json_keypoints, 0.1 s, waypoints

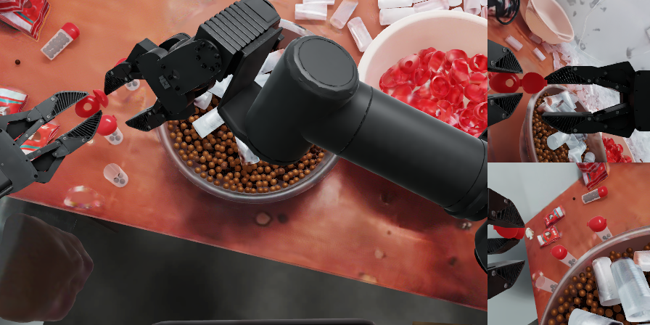R 412 181 190, 2 65 -76, -71 -53 -47, 42. L 412 241 181, 70 -61 -36, -70 -53 -47, 27. Camera 149 -2 864, 27 4 -96, 2 -100 -3
{"right": {"points": [409.1, 103.4, 281.8, 434.0, 197.5, 204.9, 389.7, 164.5, 175.6]}, "left": {"points": [327.3, 314.8, 224.2, 395.6, 228.9, 170.3, 428.3, 253.6, 192.4]}}

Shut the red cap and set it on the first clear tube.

{"right": {"points": [387.0, 129.5, 283.0, 412.0, 224.4, 206.9, 367.0, 190.7, 176.8]}, "left": {"points": [327.7, 314.7, 224.8, 397.4, 230.4, 171.7, 426.0, 251.7, 190.6]}}
